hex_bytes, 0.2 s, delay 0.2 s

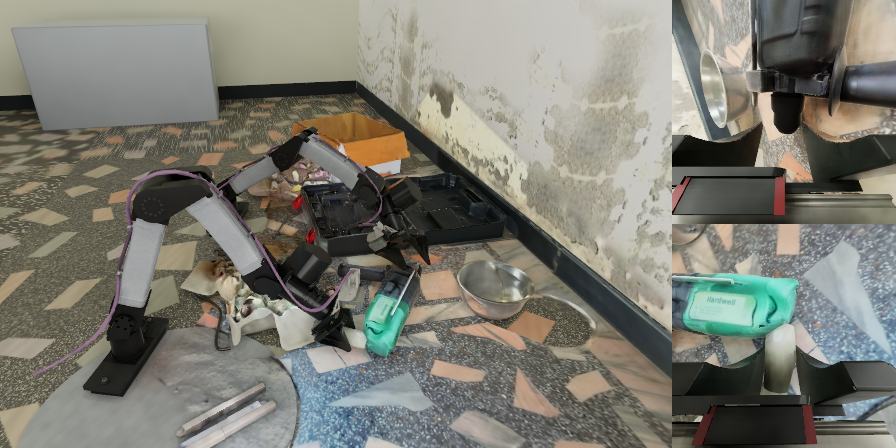R 32 701 755, 81 57 -12, -26 16 -95, 44. L 215 685 1012, 31 63 -71, -72 65 26, 64. Camera 729, 0 48 88, 100 0 0

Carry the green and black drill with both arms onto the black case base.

800800800800800800FFF8028018257FA80580743A
